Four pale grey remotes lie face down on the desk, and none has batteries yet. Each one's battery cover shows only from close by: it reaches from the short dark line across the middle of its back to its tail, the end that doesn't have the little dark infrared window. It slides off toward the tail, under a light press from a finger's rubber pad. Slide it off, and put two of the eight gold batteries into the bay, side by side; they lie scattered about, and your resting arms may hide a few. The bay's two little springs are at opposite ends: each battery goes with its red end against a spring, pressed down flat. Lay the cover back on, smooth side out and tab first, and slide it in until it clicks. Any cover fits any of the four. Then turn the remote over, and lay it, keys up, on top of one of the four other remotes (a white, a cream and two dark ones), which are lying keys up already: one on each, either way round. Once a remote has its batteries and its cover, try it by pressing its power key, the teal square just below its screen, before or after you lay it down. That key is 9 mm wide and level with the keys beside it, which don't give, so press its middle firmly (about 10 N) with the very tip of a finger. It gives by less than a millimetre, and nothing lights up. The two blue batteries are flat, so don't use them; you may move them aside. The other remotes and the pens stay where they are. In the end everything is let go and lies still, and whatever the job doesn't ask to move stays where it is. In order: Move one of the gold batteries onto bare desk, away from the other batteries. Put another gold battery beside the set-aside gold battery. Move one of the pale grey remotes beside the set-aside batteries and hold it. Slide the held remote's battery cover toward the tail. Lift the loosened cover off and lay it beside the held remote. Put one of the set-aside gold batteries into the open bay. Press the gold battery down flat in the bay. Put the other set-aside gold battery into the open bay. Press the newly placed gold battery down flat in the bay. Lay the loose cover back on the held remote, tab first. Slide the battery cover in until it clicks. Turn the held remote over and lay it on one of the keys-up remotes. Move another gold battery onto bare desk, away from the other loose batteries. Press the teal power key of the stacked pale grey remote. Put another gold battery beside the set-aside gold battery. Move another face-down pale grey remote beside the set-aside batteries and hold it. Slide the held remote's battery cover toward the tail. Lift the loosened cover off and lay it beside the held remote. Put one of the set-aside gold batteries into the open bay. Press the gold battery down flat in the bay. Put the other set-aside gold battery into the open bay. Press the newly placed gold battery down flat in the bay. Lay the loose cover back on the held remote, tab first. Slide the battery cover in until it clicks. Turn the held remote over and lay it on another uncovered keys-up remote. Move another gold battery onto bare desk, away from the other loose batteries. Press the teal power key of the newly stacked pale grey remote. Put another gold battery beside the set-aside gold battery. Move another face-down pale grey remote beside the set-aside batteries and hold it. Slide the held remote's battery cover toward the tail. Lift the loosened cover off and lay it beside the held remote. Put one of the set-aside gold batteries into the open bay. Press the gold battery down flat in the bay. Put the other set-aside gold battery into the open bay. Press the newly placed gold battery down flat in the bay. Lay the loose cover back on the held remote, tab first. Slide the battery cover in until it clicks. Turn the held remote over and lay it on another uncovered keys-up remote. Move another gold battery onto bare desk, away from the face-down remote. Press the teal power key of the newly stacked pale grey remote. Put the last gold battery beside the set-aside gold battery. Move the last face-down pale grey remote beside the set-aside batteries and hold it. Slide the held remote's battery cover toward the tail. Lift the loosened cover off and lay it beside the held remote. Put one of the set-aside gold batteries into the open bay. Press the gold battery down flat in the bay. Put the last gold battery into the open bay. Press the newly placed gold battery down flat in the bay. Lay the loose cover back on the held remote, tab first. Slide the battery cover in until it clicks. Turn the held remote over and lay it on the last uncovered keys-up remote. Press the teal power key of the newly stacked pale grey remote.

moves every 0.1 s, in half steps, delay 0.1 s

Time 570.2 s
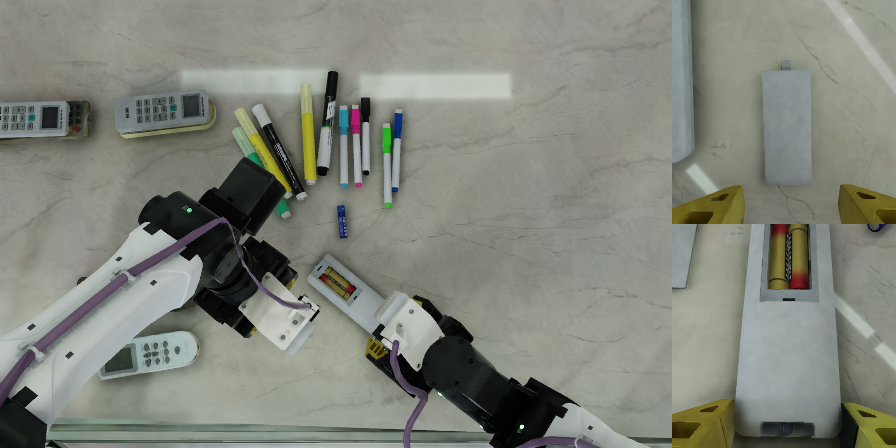C579 R514710261442567547563500577044 L479704266526594478439499421040

L500532508514496513500
L500534506511496512500
L498530509509496510500
L501522510508496506500
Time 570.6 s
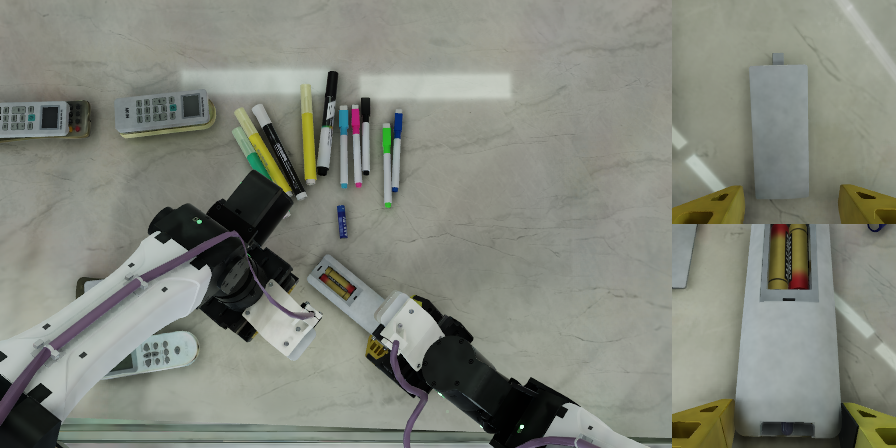C579 R514710261442567547563500577044 L478709265522596480438498421040

L503514512508496506500
L503510510507496504500
L502506508505496505500
L502506506505498505500
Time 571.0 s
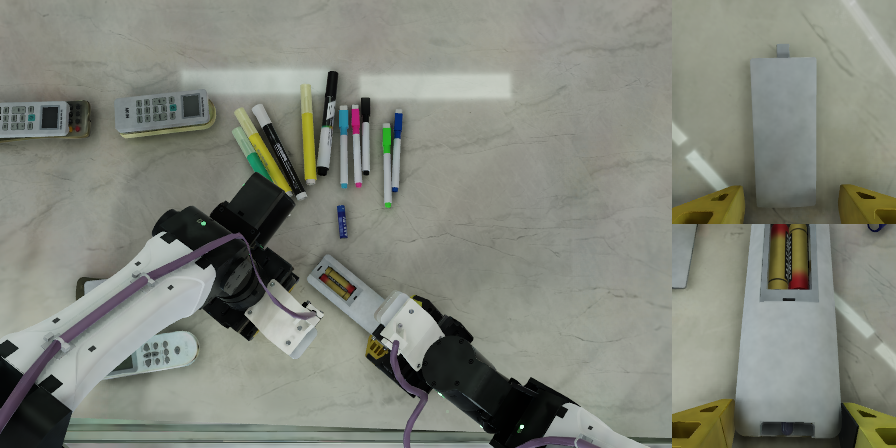C579 R514710261442567547563500577044 L478711266522596482439499421040

L502504506505498505500
L501504504505498505500
L501502504503498505500
L501502504503498505500
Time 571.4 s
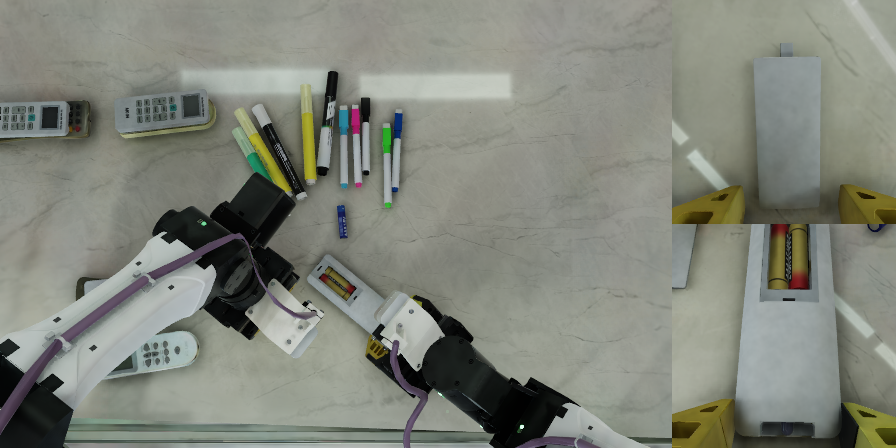C579 R514710261442567547563500577044 L478711266522596482439499421040

L499502504503498505500
L501502504503498505500
L501502504503498505480
L501502504503498505480
L499474504505498505489
L502446506505498503500
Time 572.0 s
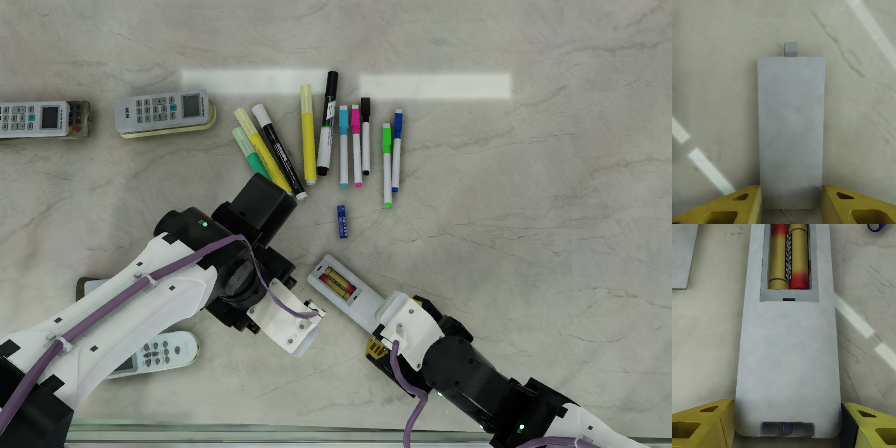C579 R514710261442567547563500577044 L479711266522596483439500420025

L499428502
L496410499503500503500
L499408502502500501506
L502414506
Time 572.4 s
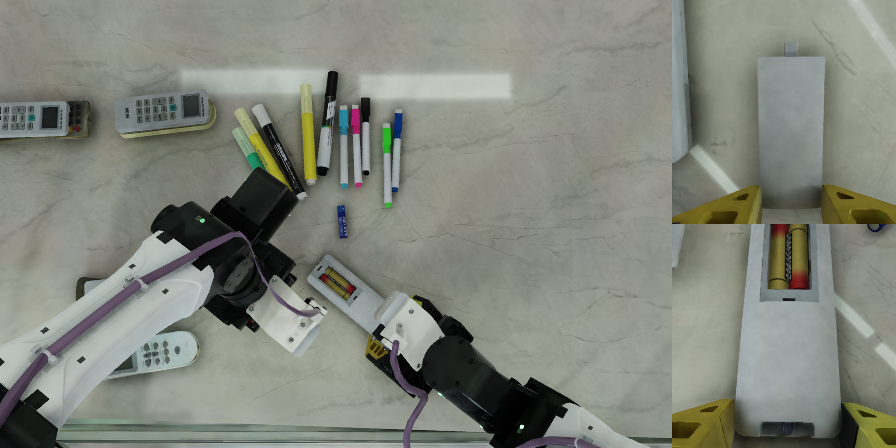C579 R514710261442567547563500577044 L479705267521596484439500420025

L510446514498500507500
L516470523493502512500
L528486536493502514500
L532496543491502515500
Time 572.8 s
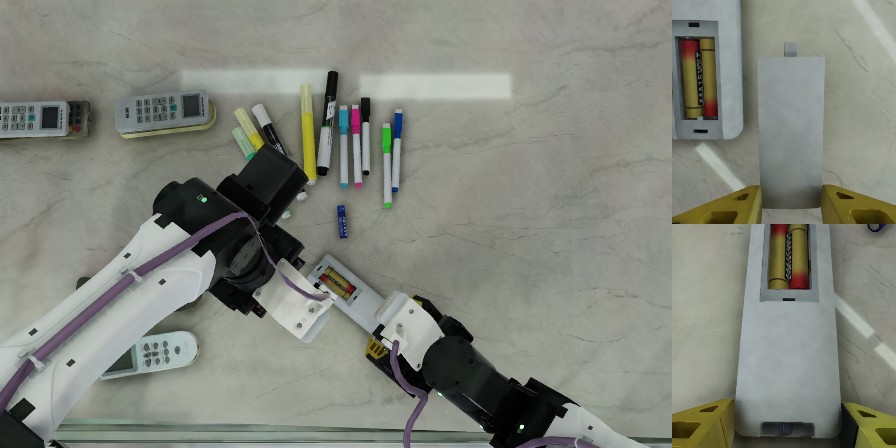C579 R514710261442567547563500577044 L483698272520597484439500421025

L523504531491502515500
L511510520491502515500
L507518513494500510500
L510520516501500504500
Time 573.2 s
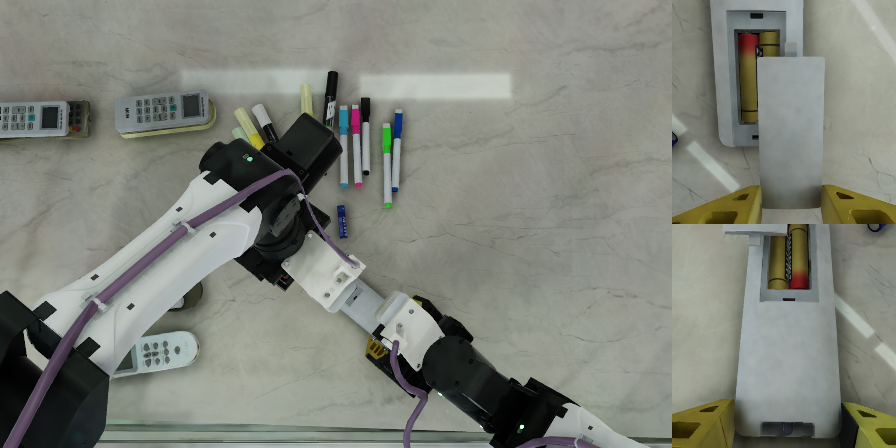C579 R514710261442567547563500577044 L487702278515597481438494422025

L510510516
L513504517
L512500515
L510498514
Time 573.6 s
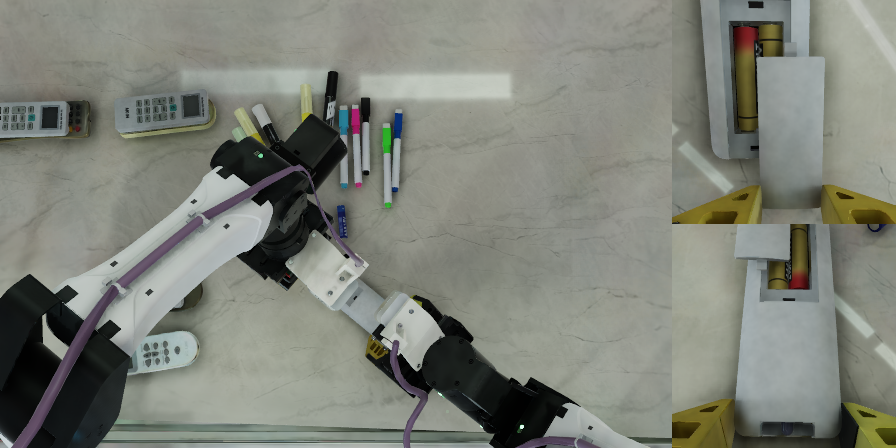C579 R514710261442567547563500577044 L488705279513597480438492422025

L509496512
L507494511
L507494511
L507494511
L507494511
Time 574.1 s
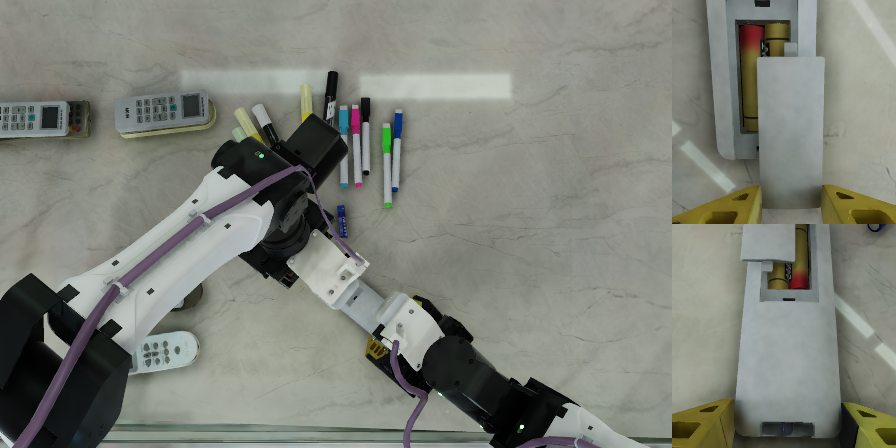C579 R514710261442567547563500577044 L488705279514597480438493422025

L506494509
L506496507
L503498503
hold
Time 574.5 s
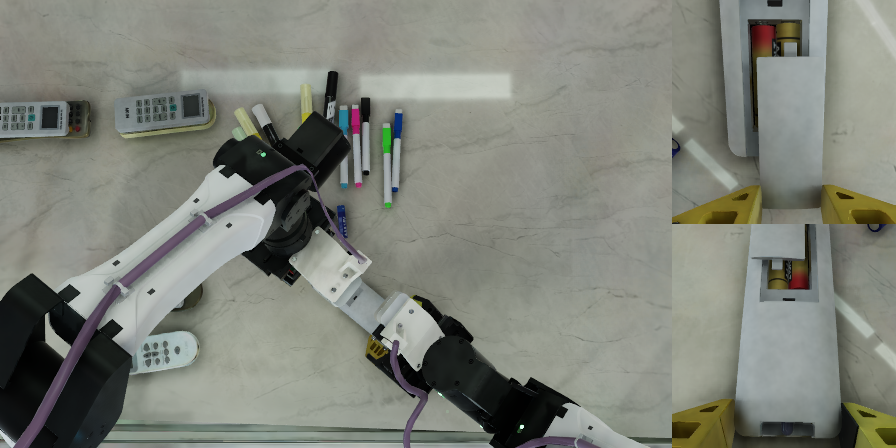C579 R514710261442567547563500577044 L489705280514597482438494422025

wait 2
L502500501
L504502501
L504504501498500501500
L506508498
L503508497
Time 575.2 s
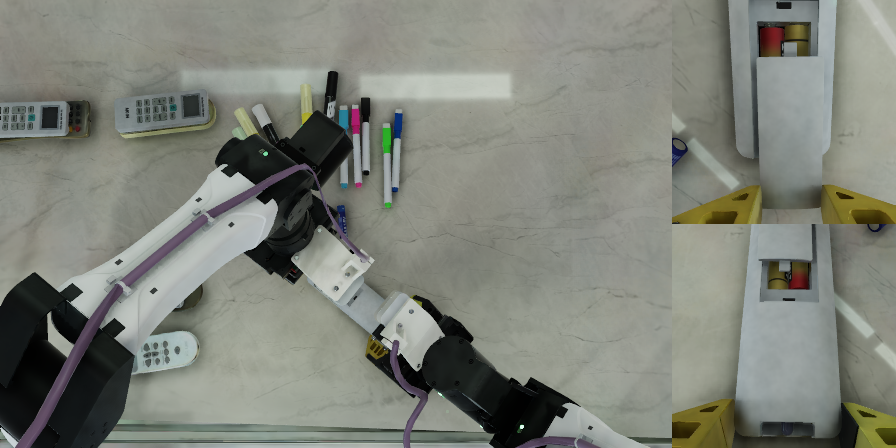C579 R514710261442567547563500577044 L489705281514597482438495422025

L503506495
L501506498
L502506499
L502506499
L499506498
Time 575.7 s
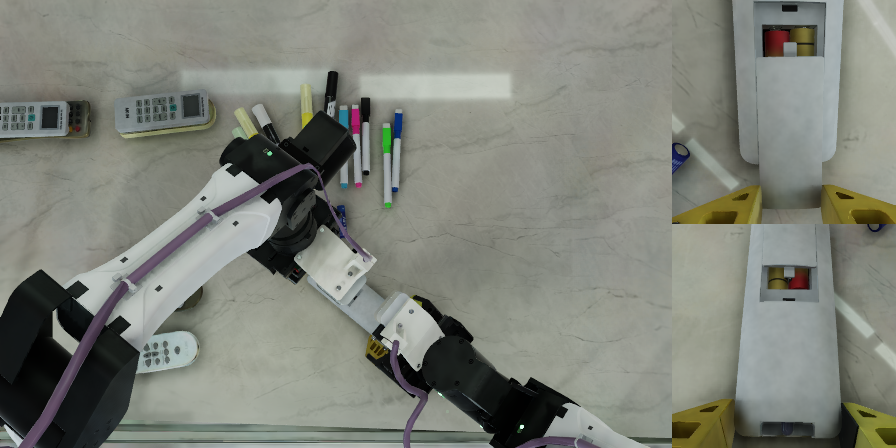C579 R514710261442567547563500577044 L490706281514597482438494422025

L499506498
L499506498
L499504498
L499504498
L499504498
L499504498
L499504498
L499504498
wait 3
L499502498498500499514
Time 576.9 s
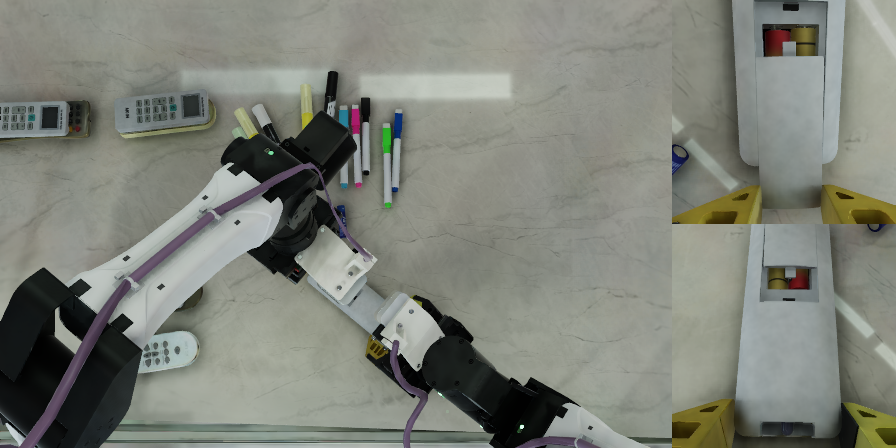C579 R514710261442567547563500577044 L490706281514597482438494422025

L499502498498500499511
L499498498499500498506
L499490498
L499490498
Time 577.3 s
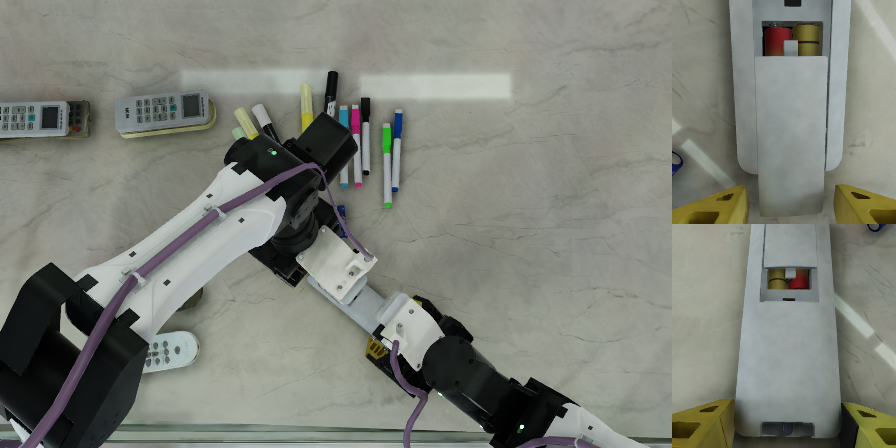C579 R514710261442567547563500577044 L490708281513597481438493422036

L499490496
L496492499
L491494504501502498500
L483496513505502497500
L476500521509504496500
L474500525511504495500
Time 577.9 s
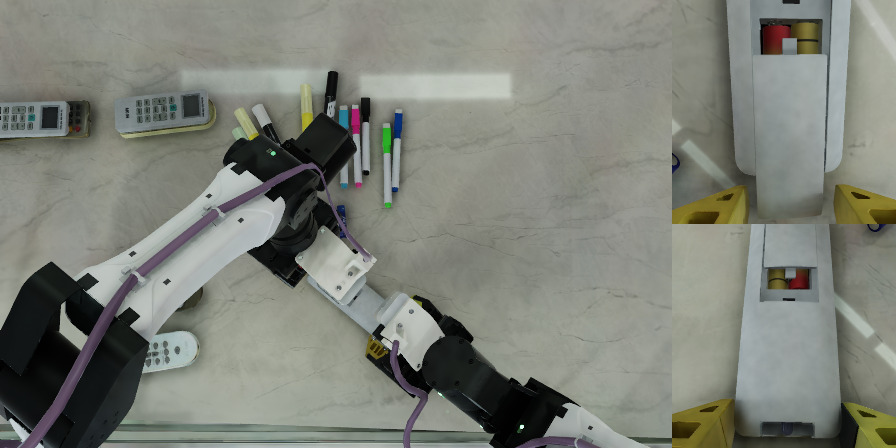C579 R514710261442567547563500577044 L489709281513597481438493422036

L479496530513504495500
L494490534513506495500
L505488536512506497500
L514490538510504497500
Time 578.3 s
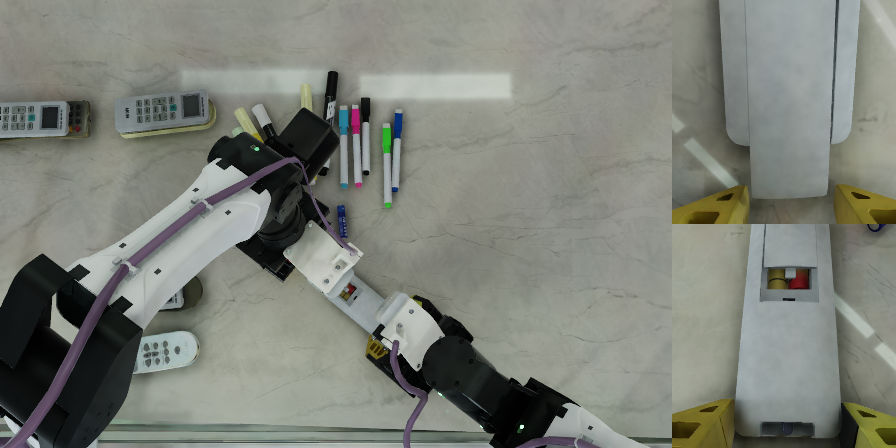C579 R514710261442567547563500577044 L487711283514597482438495421036

L521492542510504497500
L521500532506504500500
L516510514
L518510499499504504500
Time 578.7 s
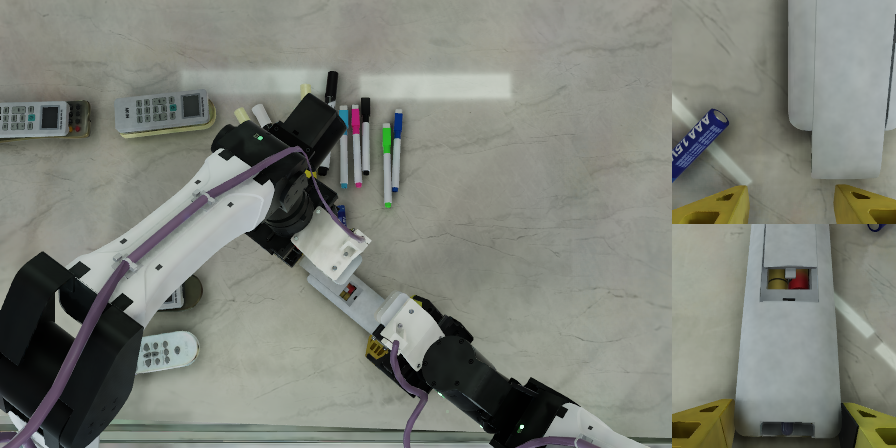C579 R514710261442567547563500577044 L490709288517598486438500422036

L522506490
L530504482
L533504477499500502500
L533502477495498497500
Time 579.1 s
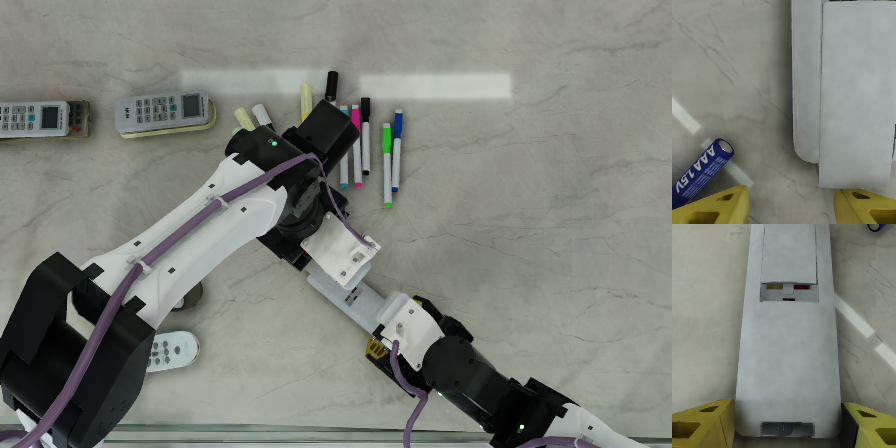C579 R514710261442567547563500577044 L493709286517598486436500423036

L535500476489496490500
L535500476488498487500
L540500471485498483500
L541500469485498481500
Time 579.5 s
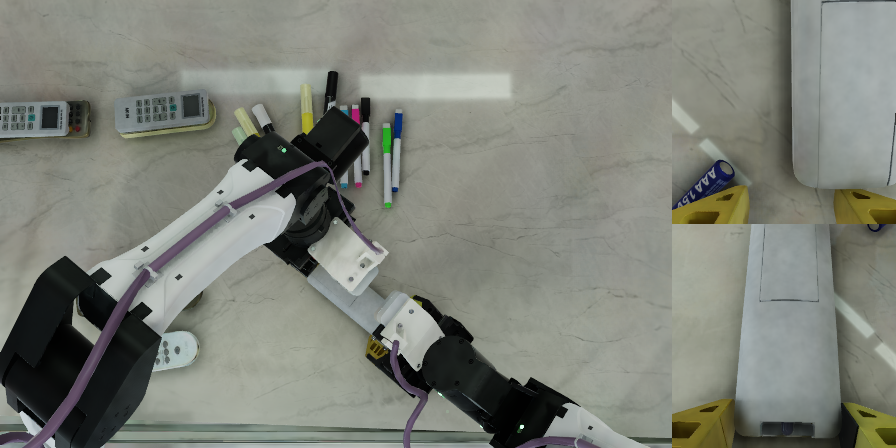C579 R514710261442567547563500577044 L494709285517598485437499423036

L545500466483500482500
L543500466483500482500
L543500466483500482500
L543500466483500482500
L543500466483500482500
L543500466483500482500
L543498466483500482500
L543500466483500482500
L543500466483500482500
L534500473486500485500
L528502480488500487500
L510500489491500490500
L492496500495500495500
L472482495495500495500
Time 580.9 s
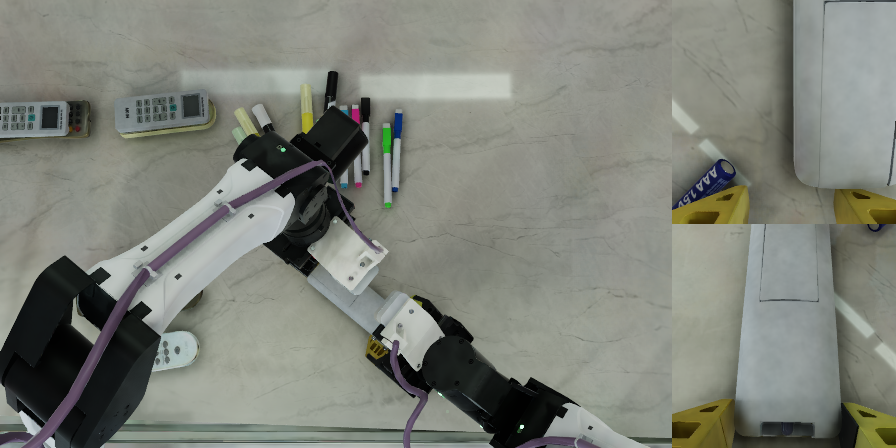C579 R514710261442567547563500577044 L494709285517597485437499422036

L455468487
L447448472504502491500
L452426465512504484500
R498484501499500498490 L466420465526506475500
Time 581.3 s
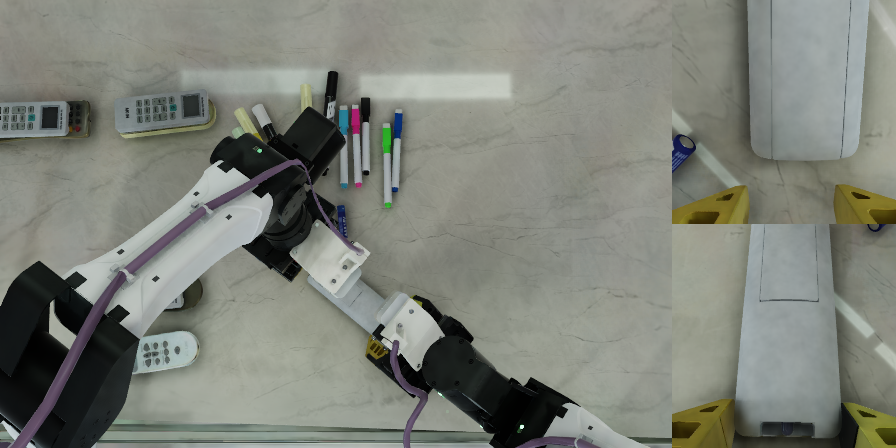C579 R514710261442567547563500577044 L490708283518597483439498421036

R498470501497500497490 L482424478541506467500
R493444496491498504490 L483434482548504463500
R487426491483498515490 L486436487554502461500
R469392500470500545490 L490434494559502458500
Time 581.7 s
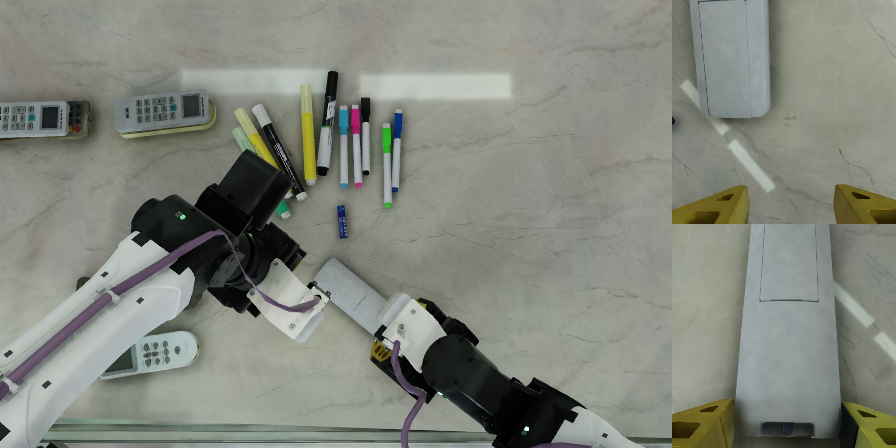C579 R516709260445571544563501578044 L482697273531595498439518423036

R450360513459506573490 L496430501561500455500
R439344535443512598490 L512422522566496450500
R433336546434514610490 L525414539568494445500
R443334552424514613490 L539408556569490439500
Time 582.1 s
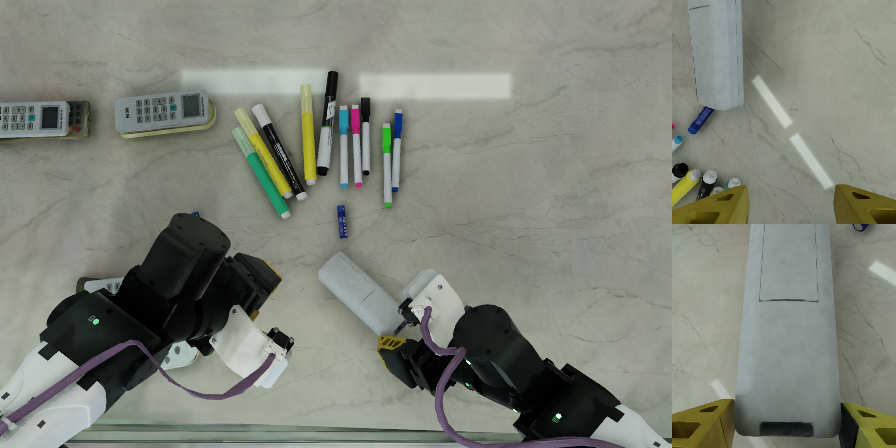C579 R516699261433567532567536565044 L478689268549585522446549432036

R449324557422510615490 L546402565566486435500
R458316562423506609490 L546402567562484434500
R468312568424500604490 L545398563557486434500
R477332564427498591490 L541396555554488436500
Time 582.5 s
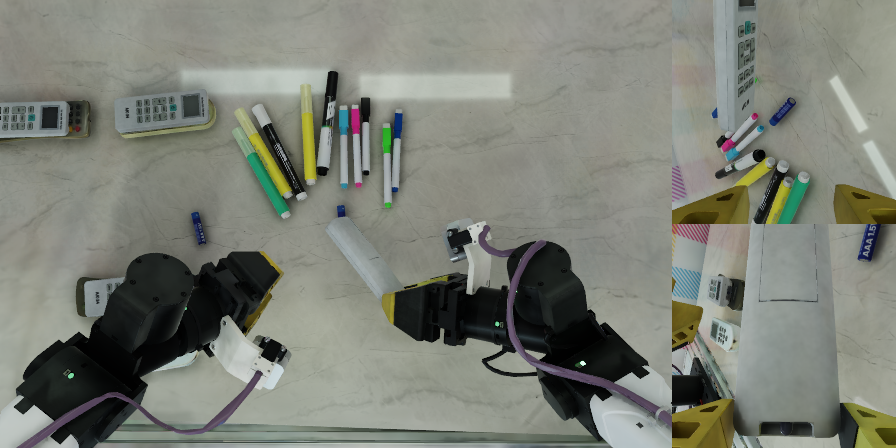C579 R515688269413546520549585520044 L482684272565563543464575445036

R486356559427496579490 L538394550552490437500
R493392543440496557490 L534394545550492439500
R494416534455498543490 L531400539547494442500
R491424523483496529490 L526410535544496445500
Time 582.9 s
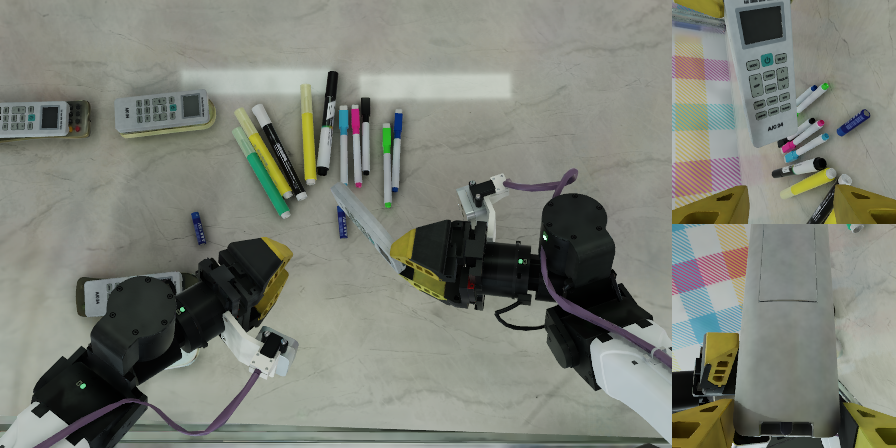C579 R515679278404525513520593471044 L486678277574539555484589458036

R490430519504496522490 L522412529540496448500
R490430517517494518490 L524428529534496456500
R492432519525494516490 L528438530527496462500
R492434519529494515490 L533458533520496472500
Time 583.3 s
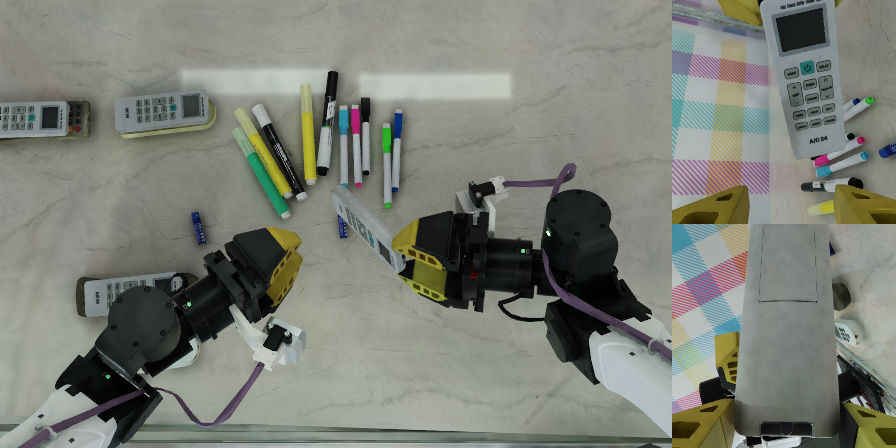C579 R515678278403522511515589457044 L489677280578524558498594465036

R493436520531494515490 L538472536511496479500
R492442519530496513490 L536462536512496482500
R495454514525496510490 L531448541516494481500
R498470507518498506490 L522438536518492483500
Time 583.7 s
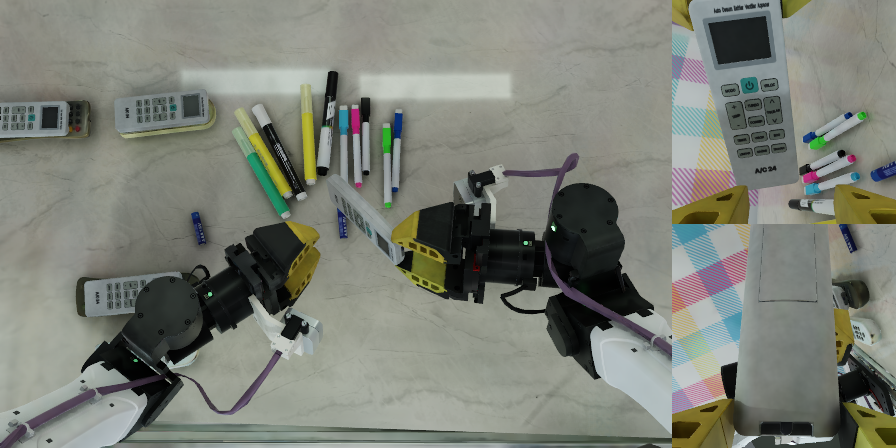C579 R514673280402517510512592462044 L494681283580522556500593463036

R499480504514500505490 L513444528516492483500
R499488502509500502490 L508448523515492486500
R501492502506500500490 L506450523515492486500
L504452524513492486500
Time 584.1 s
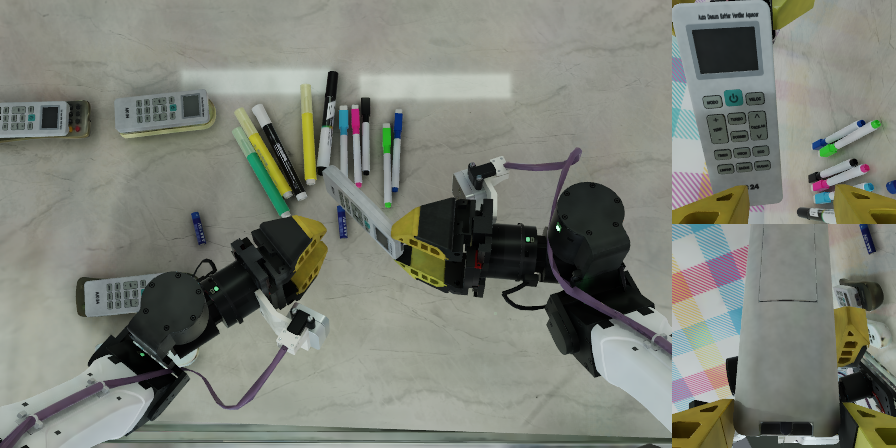C579 R514670280402514510510594467044 L496680284580520556502594465036

L504452524513492486500
L503456520513492488500
L502468514510494491500
L500482508505496495500
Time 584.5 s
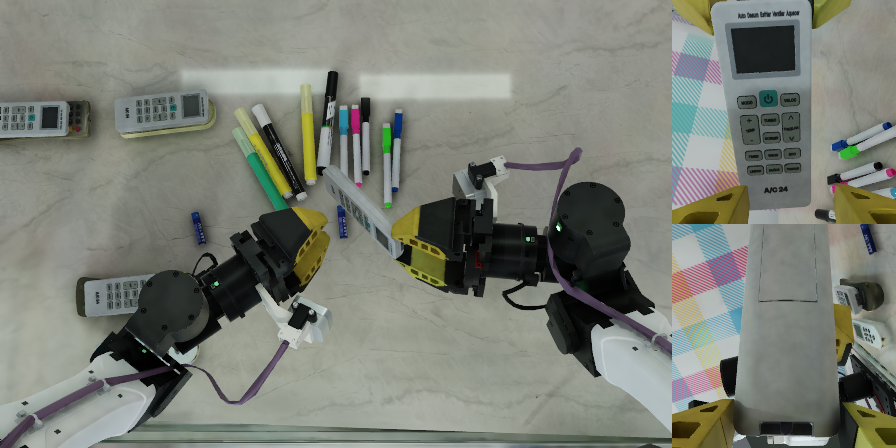C579 R514670280402514510510594468044 L496676286580514559506595469036

L501492504
hold
hold
hold
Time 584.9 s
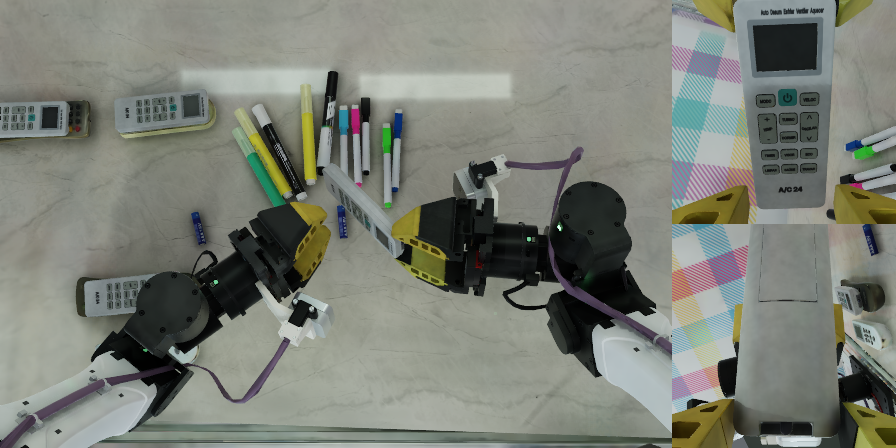C579 R514670280402514510510594469044 L496674287579511560509595471036

hold
hold
hold
hold
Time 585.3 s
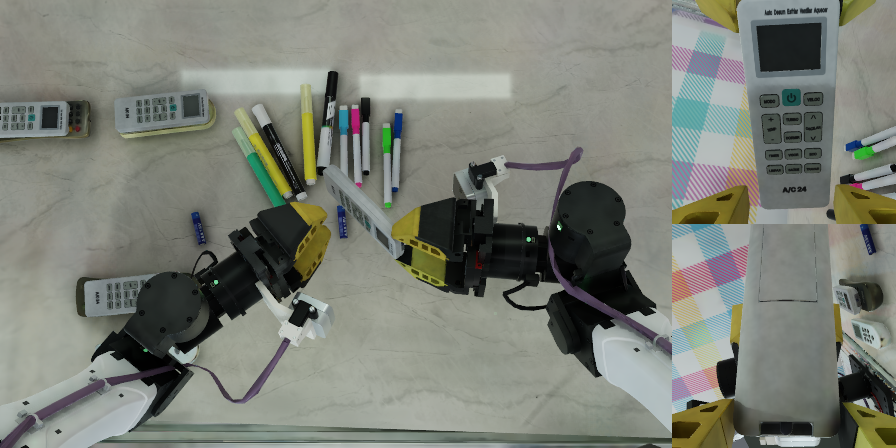C579 R514670280402515510511594468044 L496674287579511560509595471036

hold
L500502500500500500540
L500504500500500500540
L500502500500500500526
L500500500500500500506
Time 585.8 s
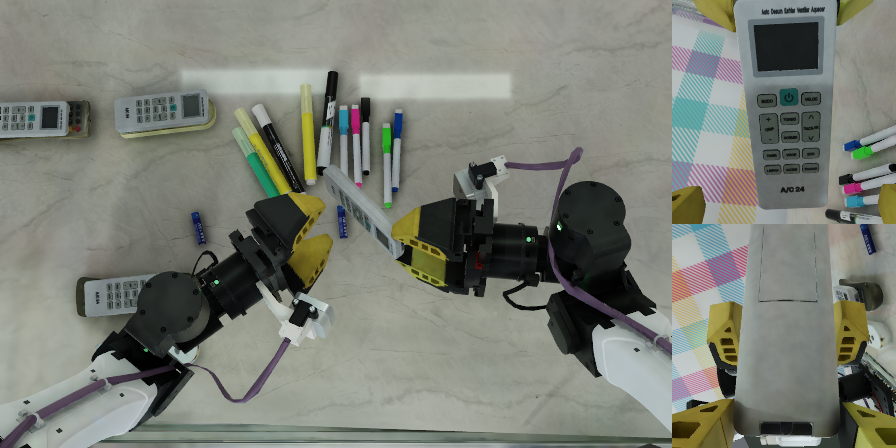C579 R514670280402515510511594468044 L496674287579512560508595470077

hold
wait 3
L502498501
L507496502500498500500
L512496507499496498500
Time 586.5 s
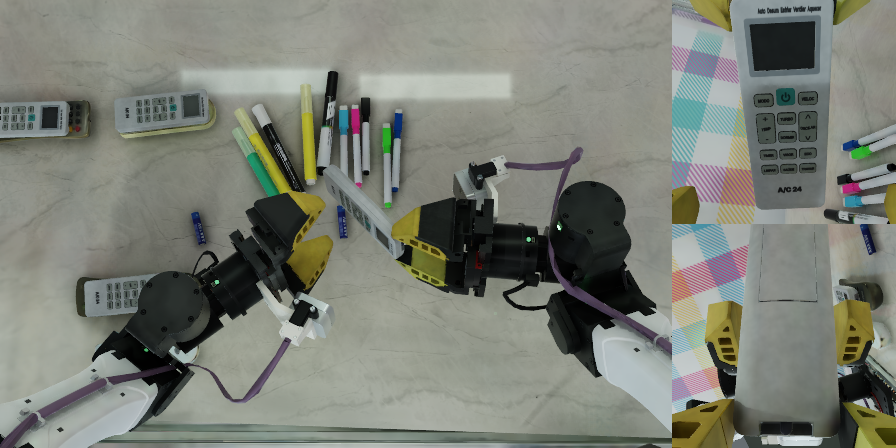C579 R514670280402515510511594468044 L497674287579512560508595470081

L516498512498492499500
L517506518496492499500
L518508520494492502500
L519512524494494502500
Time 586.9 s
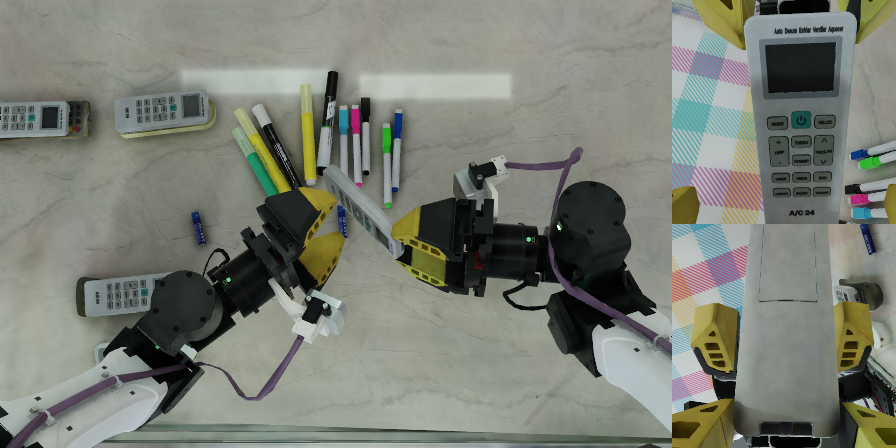C579 R514670280402515510511594468044 L500673288578510561510595471081

L521514524496494501500
L520522522495496503500
L518522520495496503500
L513512517
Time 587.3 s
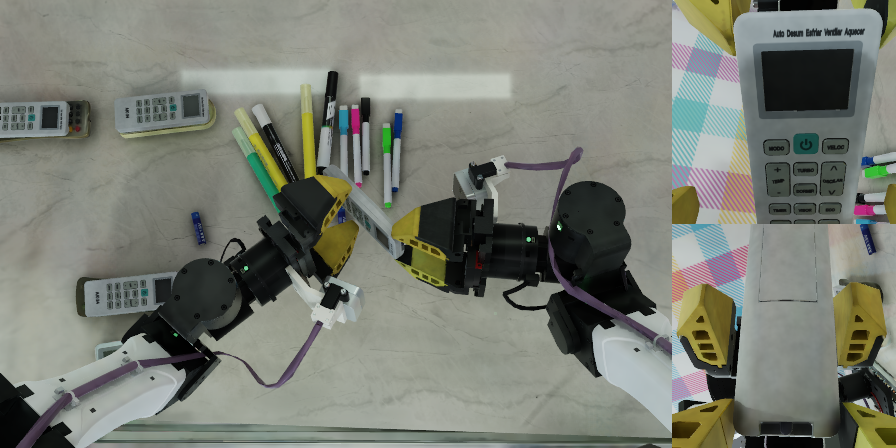C579 R514670280402515510511594468044 L504674292577511562511595470081

L510510514
L504512507
L501512504
L499514502
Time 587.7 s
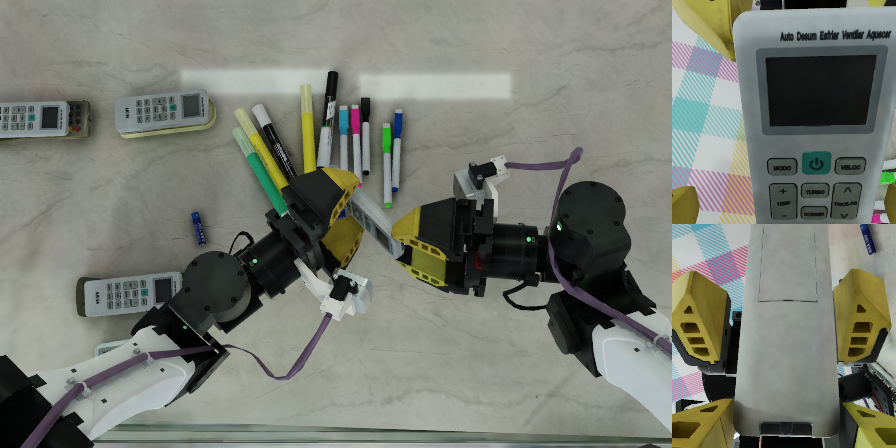C579 R514670280402515510511594468044 L506673293577510563512595471081

L499514502
L499514502
L499514502
L499512502
L499508502
L500506500
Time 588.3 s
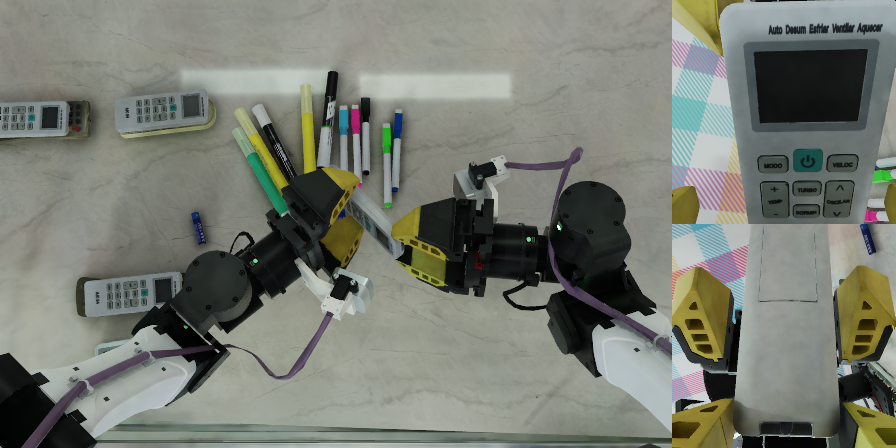C579 R514670280402515510511594468044 L506674294577511563511595470081

L500506500
L500506500
L500506500
L500504500
L500504500
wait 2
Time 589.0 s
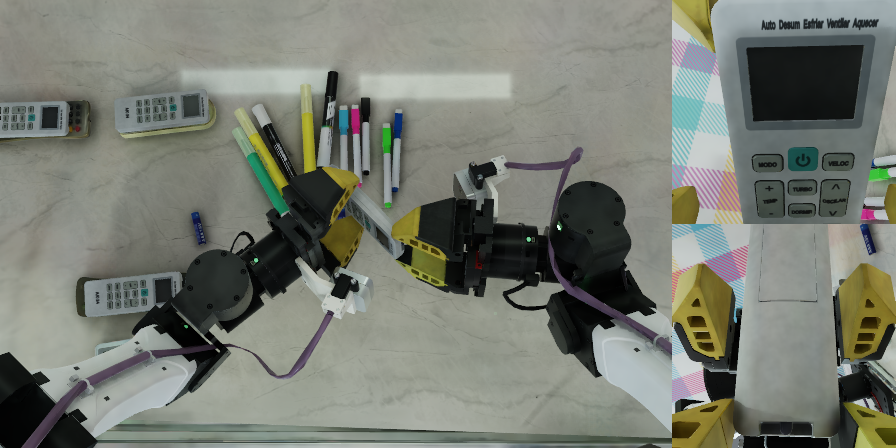C579 R514670280402515510511594468044 L506675294576512563511595469081

hold
hold
hold
L500500500500502500460
L500500500500502500460
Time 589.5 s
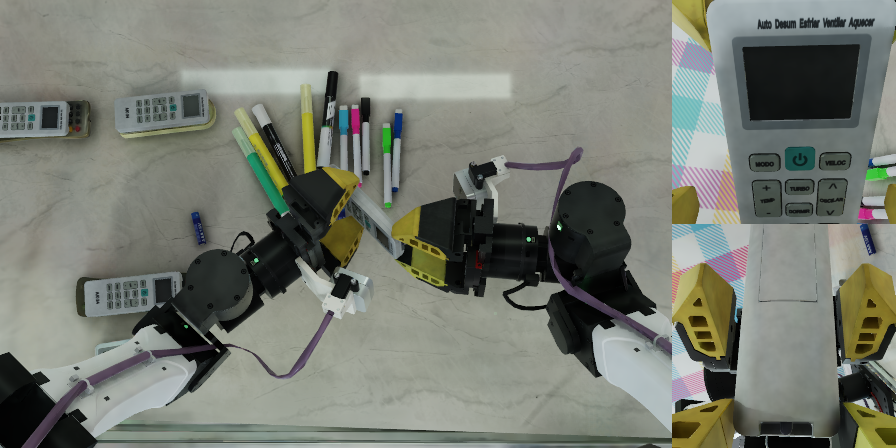C579 R514670280402515510511594468044 L506675294576512563511595469071

L500500500500502500474
L501496498502502499492
L501496498502502499492
L500496500502500499492
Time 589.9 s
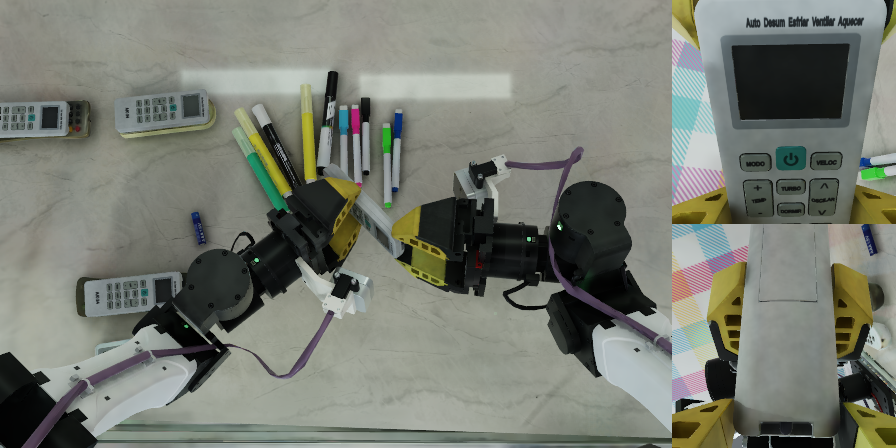C579 R514670280402514510511594468044 L506675294576513563510594469044

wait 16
R500502500498500501522
R500502500500500500522
R500502500500500500515
hold
